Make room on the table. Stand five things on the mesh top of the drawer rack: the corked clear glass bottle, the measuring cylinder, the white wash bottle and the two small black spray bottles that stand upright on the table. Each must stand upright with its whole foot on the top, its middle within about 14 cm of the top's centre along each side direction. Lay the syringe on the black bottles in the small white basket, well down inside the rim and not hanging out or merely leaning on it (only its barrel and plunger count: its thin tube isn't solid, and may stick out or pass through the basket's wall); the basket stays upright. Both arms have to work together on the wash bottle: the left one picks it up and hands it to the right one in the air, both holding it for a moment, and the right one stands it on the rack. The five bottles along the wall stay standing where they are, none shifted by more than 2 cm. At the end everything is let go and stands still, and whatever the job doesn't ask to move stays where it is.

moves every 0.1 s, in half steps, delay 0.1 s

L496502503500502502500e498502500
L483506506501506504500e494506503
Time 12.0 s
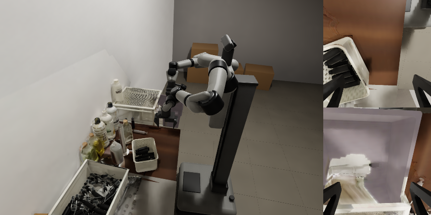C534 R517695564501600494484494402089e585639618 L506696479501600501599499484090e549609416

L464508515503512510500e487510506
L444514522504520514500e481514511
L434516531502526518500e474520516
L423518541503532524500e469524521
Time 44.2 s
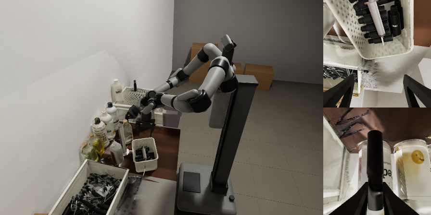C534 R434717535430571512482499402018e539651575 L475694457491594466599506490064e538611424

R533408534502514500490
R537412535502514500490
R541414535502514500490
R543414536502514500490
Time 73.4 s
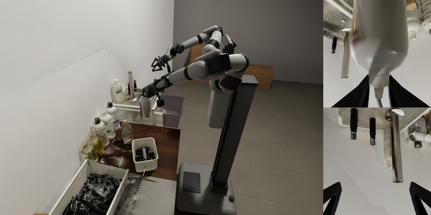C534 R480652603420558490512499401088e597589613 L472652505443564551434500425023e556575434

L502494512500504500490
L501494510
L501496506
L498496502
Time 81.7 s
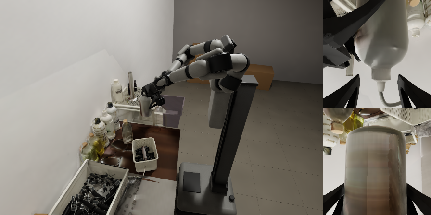C534 R473673504441550437573501432068e550618600 L474650507444564553431500427049e557574434

L548488453
L553488448
L539490460
L534502457501486504517
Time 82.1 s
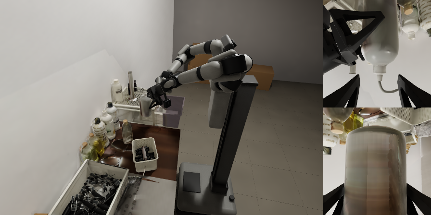C534 R473673504441550437573501432068e550618600 L483647497444564553432500427049e570574427

L541514450503474506517e575532457
L540530438505468507526e576544453
L526534440505470505518
L518530455505478503509
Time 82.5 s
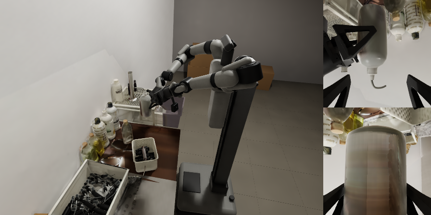C534 R473673504441550437573501432068e550618600 L490650488434560545443498418078e583579421

L514524470505484503508
L510520472503484506508
L513526474502484502500e522524485
L509520481502488502500e516522486
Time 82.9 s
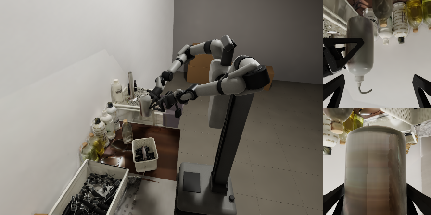C534 R473673504441550437573501432068e550618600 L493655481427557538453499412089e589582418

L509520481502488500500
L508516485502490498500
L507510493502494500500
L505508491502492502500
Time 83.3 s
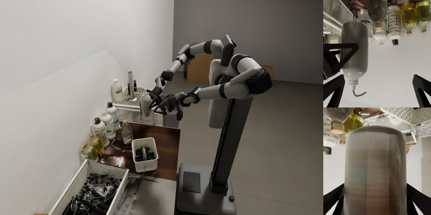C534 R473673504441550437573501432068e550618600 L494657478425556535457499410089e591585417

L507512491500490502500
L505510493500492502500
L505510493502492500500
L507512491502492500500
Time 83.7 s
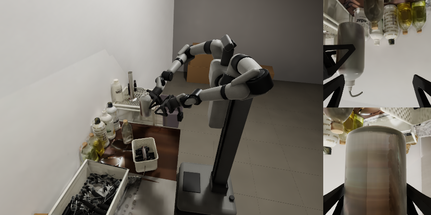C534 R473673504441550437573501432068e550618600 L494658477422554532462499408089e592585417

L507510495502494500500
L506506497
hold
hold
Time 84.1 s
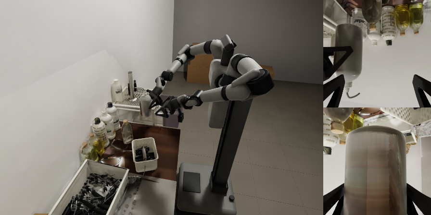C534 R473673504441550437573501432068e550618600 L494659476421554530464500407089e592586417

hold
hold
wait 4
R495498509498504500490e505504505
R481496535492516499490e516512516
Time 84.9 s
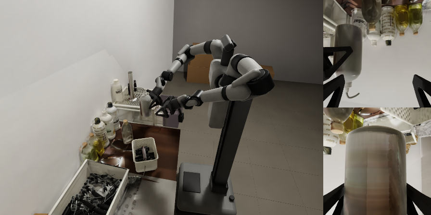C534 R473673504441550437573500432068e551618600 L495660476421554530465500406089e592586417

R460498578486532498490e535522531
R447504627481546497490e552530543
R451520666481556495490e570532551
R461536699485562494490e582528551
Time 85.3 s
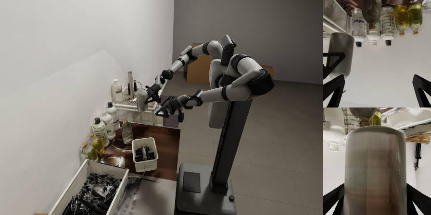C534 R465672521428544446556492418068e558622606 L495660476421554530465500406090e592586417

R483550723491566493490e590518548
R506558733499566492490e593506544
R532560726505562491490e588494536
R549558707509554491490e577480528
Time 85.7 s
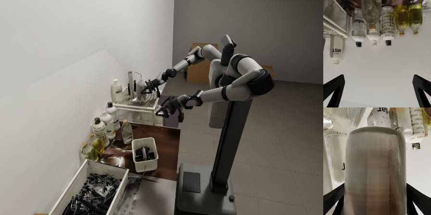C534 R461679565412543481515486402068e575625615 L495660476421554530465500406090e592586417

R559554678512546488490e561472520
R558542643515538490490e546468514
R551530606513528492490e531468508
R541524573511518492490e519474503
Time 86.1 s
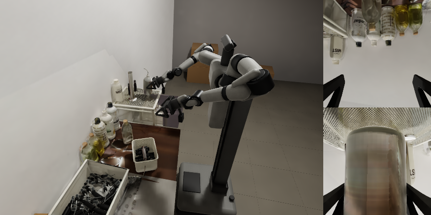C534 R470686595413548509486494401068e586621619 L495660476421554530465500406089e592586417

R524512545507510495490e510484503
R509502519e504492501
R503502506
R501500504
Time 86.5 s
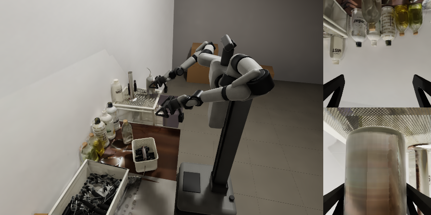C534 R476689605415550518479499402068e589617620 L495660476421554530465500406089e592586417

R497496506
R497494506
R497494506
R497496506
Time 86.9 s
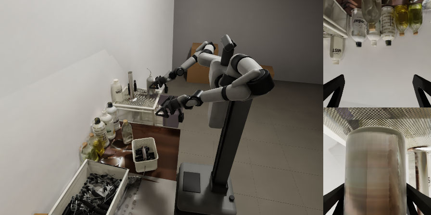C534 R476690605416551518479500402068e589617620 L495660476421554530465500406089e592586417

R499498504
hold
R498502502
R498506502
R500510502
R502514500
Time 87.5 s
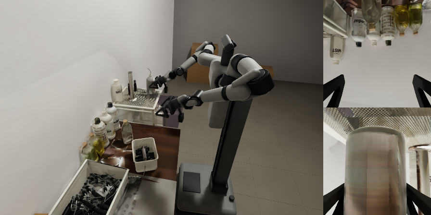C534 R475689605415550519478499402068e588618620 L495660476421554530465500406089e592586417

R500514500
R500514500
R500512502
R502514502502500500490
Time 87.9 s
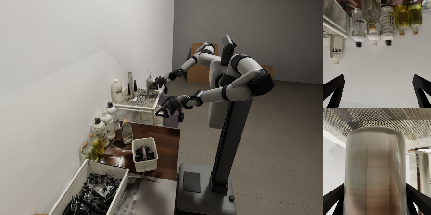C534 R475692605416550519478499403068e588620620 L495660476421554530465500406090e592586417

R500514502
R500512500
R502512500
R500500500500500500490
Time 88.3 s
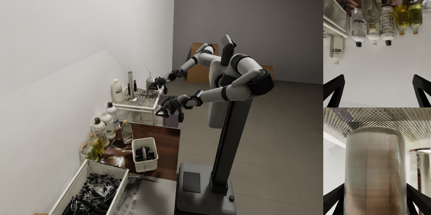C534 R475692605415549519478500403068e588621620 L495660476421554530465500406090e592586417

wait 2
R502504500
R502504500500500500522
R502504500500500500522
R500502500500500500519
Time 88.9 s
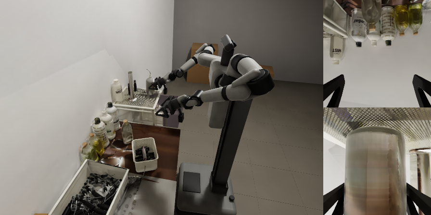C534 R474692605415549519478499403078e588621620 L495660476421554530465500406090e592586417

hold
hold
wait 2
R510496497
R520488495
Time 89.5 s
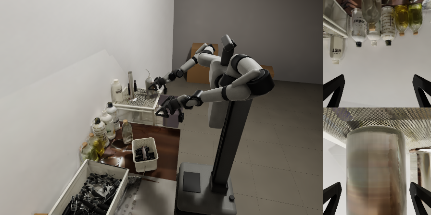C534 R475692605415548519478499403088e588620620 L495660476421554530465500406090e592586417

R533478491
R541476492
R553466491
R561456489
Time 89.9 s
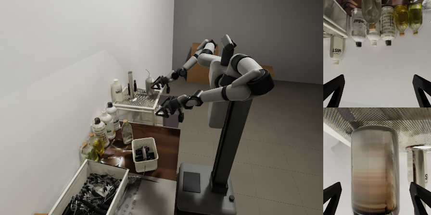C534 R482688603415548519478499402088e590611619 L495660476421554530465500406090e592586417

R559450506502490498500
R552446527502480498500
R547440548504478497500e535412461
R548440554502478498500e541428462
